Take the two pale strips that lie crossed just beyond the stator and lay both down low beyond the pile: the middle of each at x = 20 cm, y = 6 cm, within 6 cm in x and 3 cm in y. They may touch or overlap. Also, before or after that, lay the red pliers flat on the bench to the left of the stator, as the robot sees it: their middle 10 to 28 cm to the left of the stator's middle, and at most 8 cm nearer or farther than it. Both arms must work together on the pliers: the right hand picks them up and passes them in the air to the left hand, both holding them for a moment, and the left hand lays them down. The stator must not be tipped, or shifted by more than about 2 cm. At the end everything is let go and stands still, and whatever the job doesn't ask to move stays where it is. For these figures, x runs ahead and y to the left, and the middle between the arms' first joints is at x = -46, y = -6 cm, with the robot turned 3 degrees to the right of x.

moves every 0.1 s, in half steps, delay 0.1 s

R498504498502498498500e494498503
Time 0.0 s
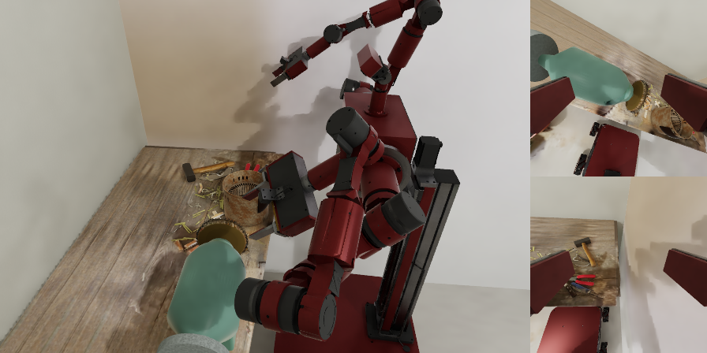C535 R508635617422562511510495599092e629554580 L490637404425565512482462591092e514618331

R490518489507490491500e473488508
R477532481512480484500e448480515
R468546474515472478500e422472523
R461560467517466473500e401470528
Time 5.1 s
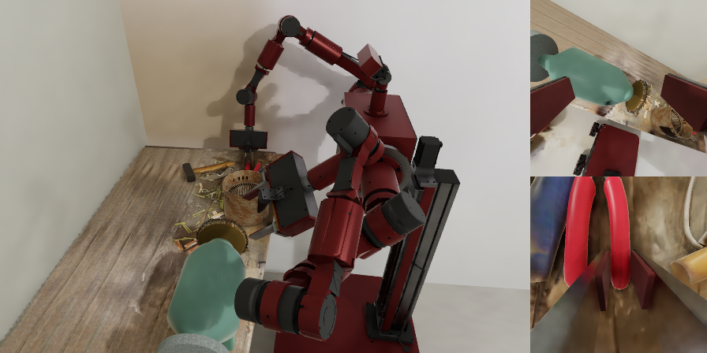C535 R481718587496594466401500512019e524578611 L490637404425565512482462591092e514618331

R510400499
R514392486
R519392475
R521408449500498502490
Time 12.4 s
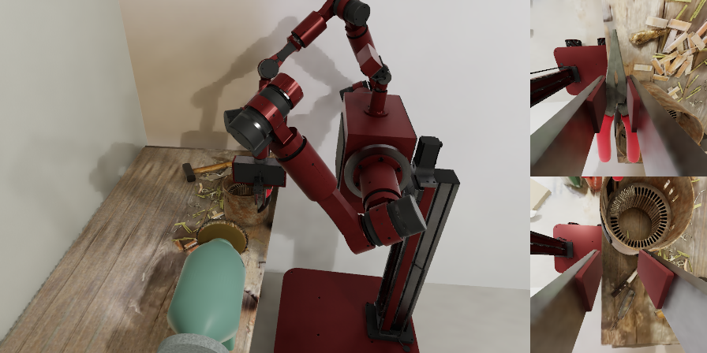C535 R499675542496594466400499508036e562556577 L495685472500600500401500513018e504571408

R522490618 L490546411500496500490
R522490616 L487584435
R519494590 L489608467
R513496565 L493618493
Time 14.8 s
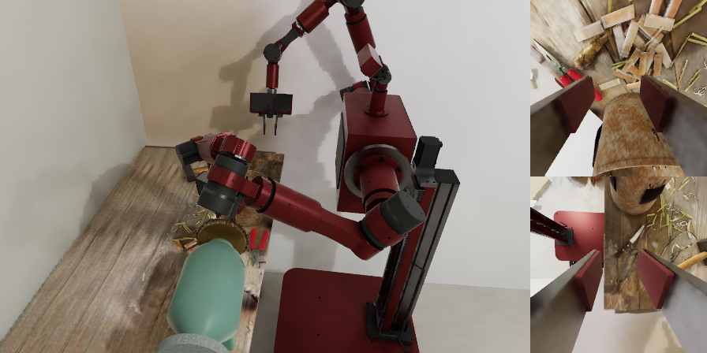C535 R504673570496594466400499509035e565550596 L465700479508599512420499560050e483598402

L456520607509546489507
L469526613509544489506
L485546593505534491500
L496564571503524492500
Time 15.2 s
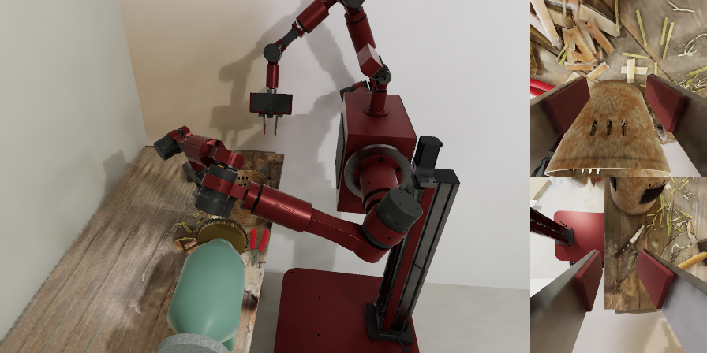C535 R504673570496594466400499509035e565550596 L455705501520597514445500584059e477616422

L503562538501512496500
L508554511
L502528502
L502508500
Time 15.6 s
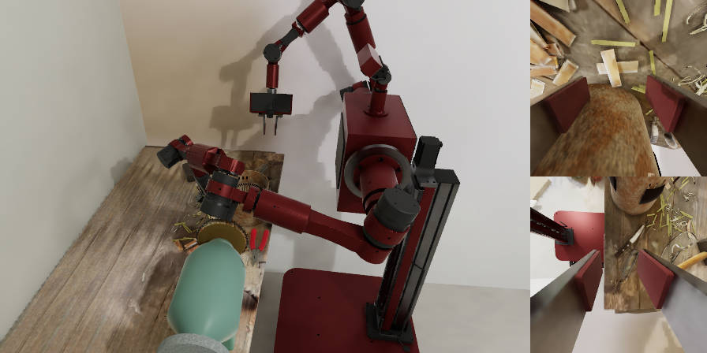C535 R504673570496594466400499509035e565550596 L456716509524596513452500588059e476627433

hold
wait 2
L500512500500500498508
L502526502500500498508
L504526501
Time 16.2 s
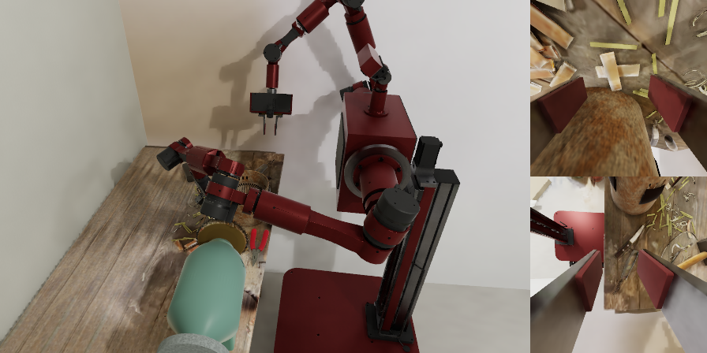C535 R504673570496594466400499509035e565550596 L456718508524596513452500588066e476628433

L502522500
L502520500
L502518502
L502508500
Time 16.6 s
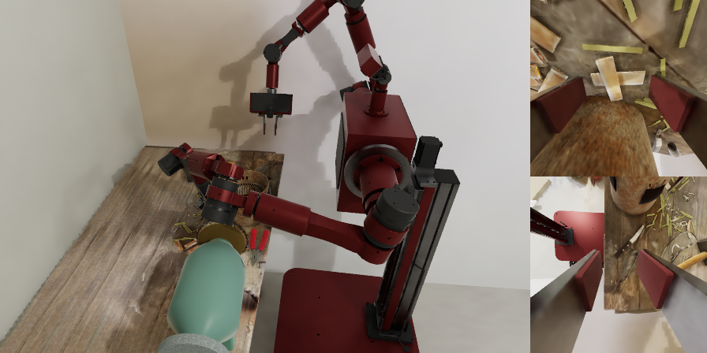C535 R504673570496594466400499509035e565550596 L456723509524596513452501588066e476631433

hold
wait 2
L500500500500500500495
L500500500502500500495
L500500500500500500491
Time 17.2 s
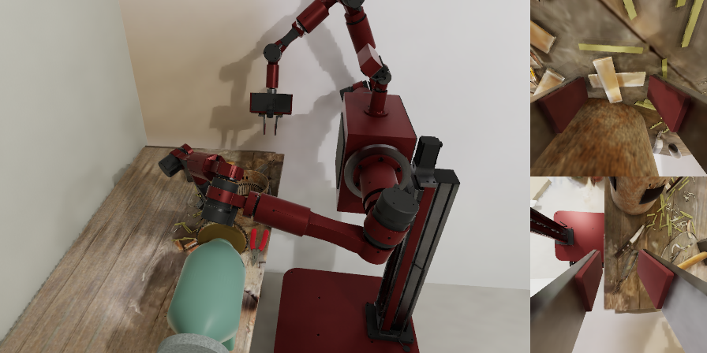C535 R504673570496594466400499509035e565550596 L456723509524596513452500588063e476631433

L500500500500498500491
L500500500500500500491
L500500500500500500491
L500500500500500500491
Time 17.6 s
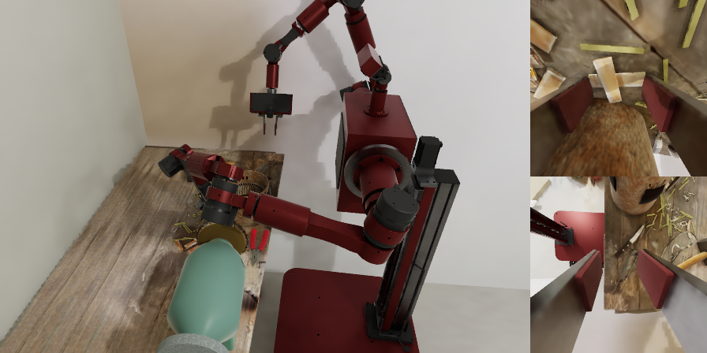C535 R504673570496594466400499509035e565550596 L456723509524596513451500587051e476631433

L500500500500500500491
L500500500500500500495
L494482499500500500495
L488464498500498500495
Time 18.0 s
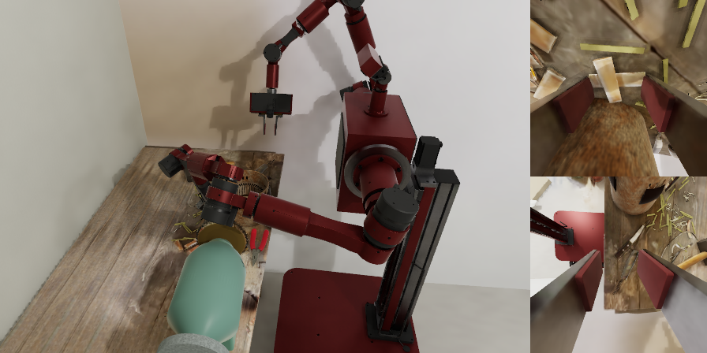C535 R504673570496594466400499509035e565550596 L456723508525596513451500587050e476631432

L458454488500476500505
L428450476500454500500
L410470466500438500500
L404492461500426500500
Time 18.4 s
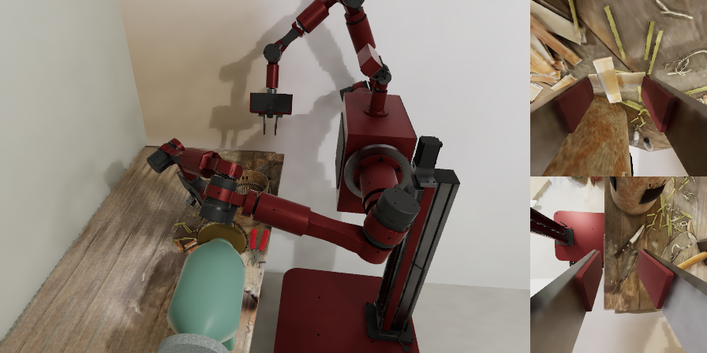C535 R504673570496594466400499509035e565550596 L445714505521596518432501573050e475628429

L402498461500424502500
L404500461500426502500
L404500461500426500500
L404502461502426500500
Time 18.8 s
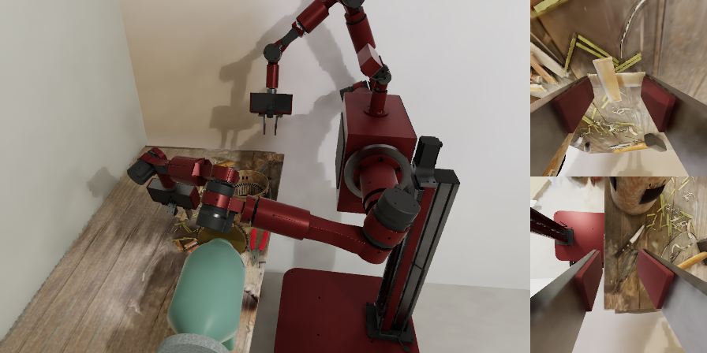C535 R504673570496594466400499509035e565550596 L422714495505596527401501515050e474628423

L425522470500446502500
L447542479500466502500
L472542488500482500500
L491536495
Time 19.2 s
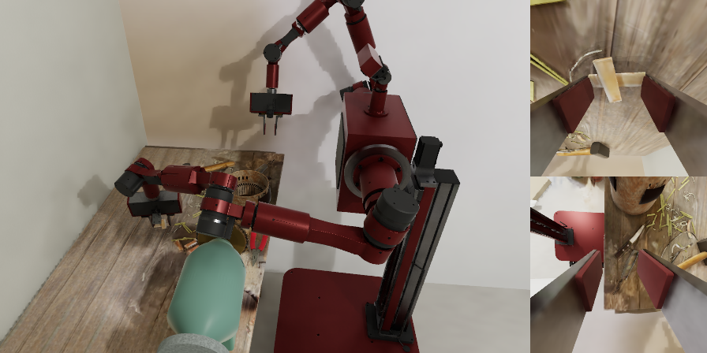C535 R504673570496594466400499509035e565550596 L409719490496596527401500486050e473632422

L496518499
L500504500
hold
hold
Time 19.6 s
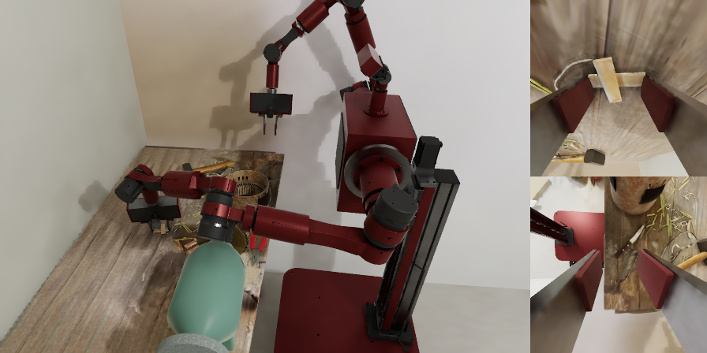C535 R504673570496594466400499509035e565550596 L408723490496596527401500484050e473635423

hold
L500500500500500500514
L500498500500500500514
L500480500
L500464500
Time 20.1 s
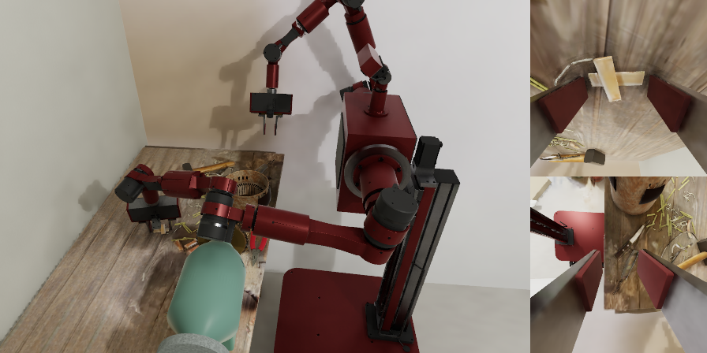C535 R504673570496594466400499509035e565550596 L408722490496596527401500484063e473634422

L513434490
L527410478
L543408462
L558416450
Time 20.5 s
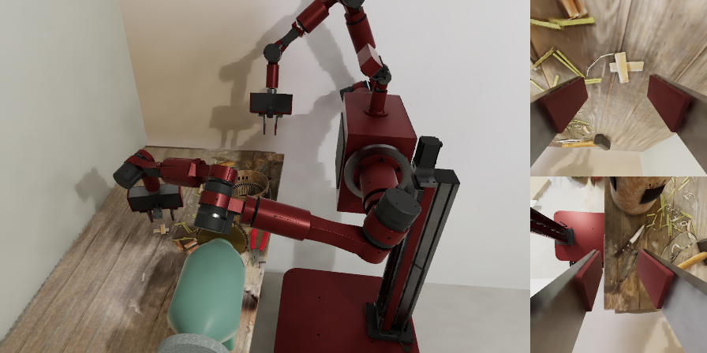C535 R504673570496594466400499509035e565550596 L414708487496596527401501485063e474622416

L545434457
L530452470
L516476484
L502492498
